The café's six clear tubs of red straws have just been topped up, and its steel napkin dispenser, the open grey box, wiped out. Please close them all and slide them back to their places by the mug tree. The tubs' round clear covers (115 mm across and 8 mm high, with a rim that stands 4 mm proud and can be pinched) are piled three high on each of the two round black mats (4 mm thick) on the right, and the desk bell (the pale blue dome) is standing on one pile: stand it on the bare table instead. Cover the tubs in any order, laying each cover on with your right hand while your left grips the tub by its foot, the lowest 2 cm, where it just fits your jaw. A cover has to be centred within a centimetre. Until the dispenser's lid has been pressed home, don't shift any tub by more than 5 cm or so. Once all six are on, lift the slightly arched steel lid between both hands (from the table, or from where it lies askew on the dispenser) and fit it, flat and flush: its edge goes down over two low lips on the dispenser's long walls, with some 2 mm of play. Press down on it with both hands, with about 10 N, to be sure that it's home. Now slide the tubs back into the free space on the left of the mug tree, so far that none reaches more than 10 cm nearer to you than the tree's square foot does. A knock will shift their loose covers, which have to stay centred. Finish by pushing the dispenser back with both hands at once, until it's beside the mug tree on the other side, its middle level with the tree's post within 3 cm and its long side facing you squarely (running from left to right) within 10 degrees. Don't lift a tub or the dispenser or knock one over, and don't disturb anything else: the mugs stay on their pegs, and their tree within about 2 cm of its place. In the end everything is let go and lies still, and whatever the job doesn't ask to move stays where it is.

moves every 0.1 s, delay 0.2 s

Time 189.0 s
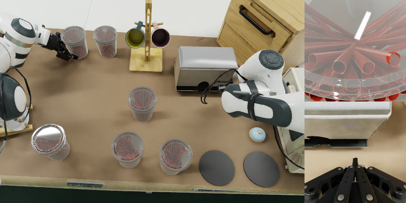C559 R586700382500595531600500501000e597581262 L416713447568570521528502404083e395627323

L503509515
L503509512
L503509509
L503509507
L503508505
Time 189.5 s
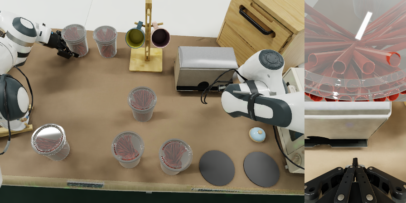C559 R586700382500595531600500501000e597581262 L416713451567570522529503404083e395631324

L503506505
L502501505
L501500504
L500500502
hold
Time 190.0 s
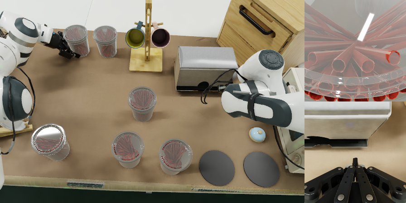C559 R586700382500595531600500501000e597581262 L417715452568571521529500404083e395634325

hold
hold
hold
hold
L498500499500500501514
L498500499500500501505
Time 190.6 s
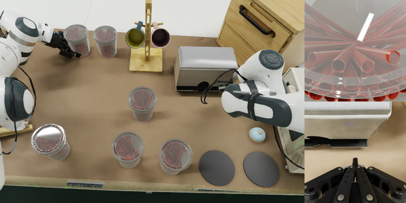C559 R586700382500595531600500501000e597581262 L418715452568571521529500404083e396635326

L498500499500500501505
L498499499
L499495499
L498492499
L495488498
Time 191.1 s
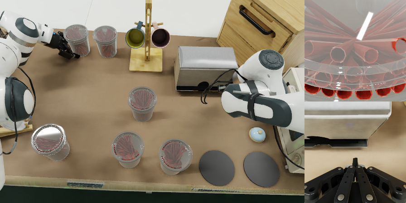C559 R586700382500595531600500501000e597581262 L417716452567571520529500404087e395635326

L491484496
L487476494
L485469492
L482460489
L481454488
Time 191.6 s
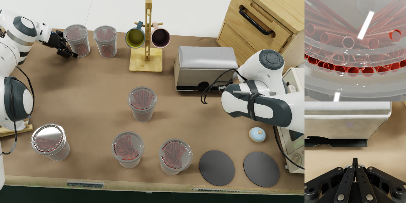C559 R586700382500595531600500501000e597581262 L414714452566572521529501404087e395634325

L481445487
L482438486
L489433483500502498500
L496431481500503498500
L508433475500506499500
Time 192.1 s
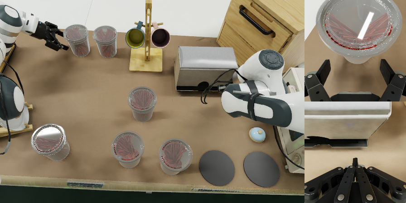C559 R586700382500595531600500501000e597581262 L407700451566572521529501404087e393629323

L517436470499507499500
L530441463499510499500
L541446457500511499500
L550452451500513499500
L556454446500514499500
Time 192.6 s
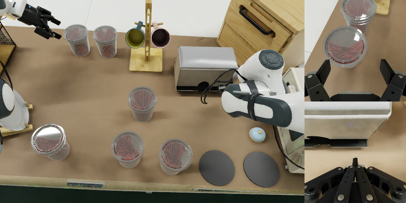C559 R586700382500595531600500501000e597581262 L409675443568572515522501402087e393618316

L552461448500514499500
L546468451501513499500
L538475457501512499500
L536480458502511498500
L536482459502512498500
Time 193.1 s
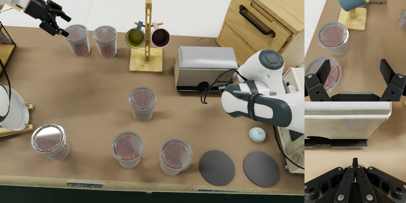C559 R586700382500595531600500501000e597581262 L426660428569572504507499400087e398606308

L529486465502510499500
L530489465502510499500
L531492465502510499500
L536495461502511499500
L539497458502512499500
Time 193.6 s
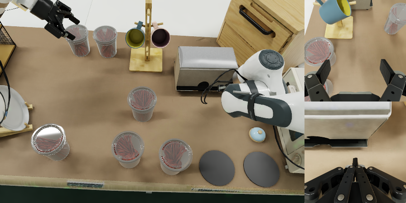C559 R586700382500595531600500501000e597581262 L436655418570572497497498400087e401600302

L541498456503513499500
L533498463503511499500
L529501465503510499500
L527504467503509499500
L530511466503510499500
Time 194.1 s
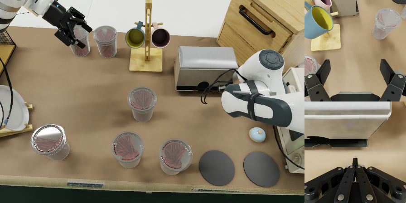C559 R586700382500595531600500501000e597581262 L449655407569571488485498401087e405596296

L533516464503511499500
L536520464503511499500
L529516472504508499500
L528517473505508500500
L528518472505508500500
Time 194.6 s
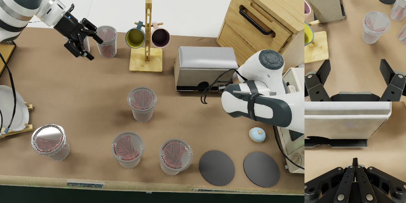C559 R586700382500595531600500501000e597581262 L458660396568570479474496403087e407594293

L531521468505509500500
L527517473505508499500
L528518473505508499500
L528518472505508499500
L529519471505508499500
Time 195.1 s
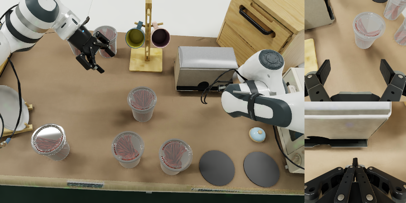C559 R586700382500595531600500501000e597581262 L468668387566570473465496406087e409593290

L526517474505507500500
L523514477505507500500
L519511480505506500500
L516509483505505499500
L512506486505504499500
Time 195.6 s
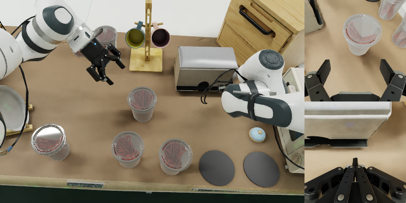C559 R586700382500595531600500501000e597581262 L476675379563570467457496410087e412592289

L511505488505503499500
L510503489505503499500
L510503489505503499500
L510503489505503499500
L509502491505503499500
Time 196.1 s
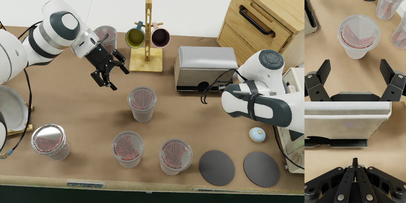C559 R586700382500595531600500501000e597581262 L480678376562570465454496411087e413592289

L509502491504503499500
L509502491504502499500
L508501493504502499500
L507500494505502499500
L505499495505502499500
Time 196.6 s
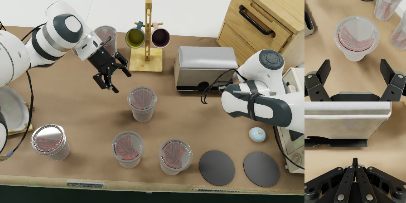C559 R586700382500595531600500501000e597581262 L481680374561570464452496412087e413592289

L505499496505501499500
L504499496505501499500
L504499496504501499500
L504498495503501499500
L503498496
